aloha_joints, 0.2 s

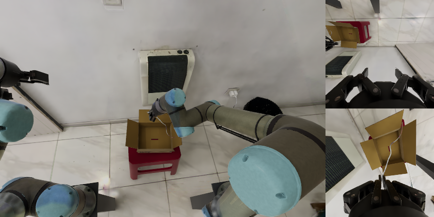R joints 109 -76 123 -161 -81 -46, 430 38 798, 27 32 -91, -94 31 -17, 7. L joints 72 -126 113 -105 -83 -14, 370 456 1121, 47 3 -88, -8 100 -1, 88. Camera -22 49 1617, 50 -8 -86, -3 -100 8
[1.250, -2.201, 1.967, -1.826, -1.453, -0.242, 1.00, 1.899, -1.331, 2.155, -2.805, -1.406, -0.801, 0.08]

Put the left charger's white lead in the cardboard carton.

[1.250, -2.201, 1.967, -1.826, -1.453, -0.242, 1.00, 1.952, -1.306, 2.120, -2.788, -1.408, -0.783, 0.00]
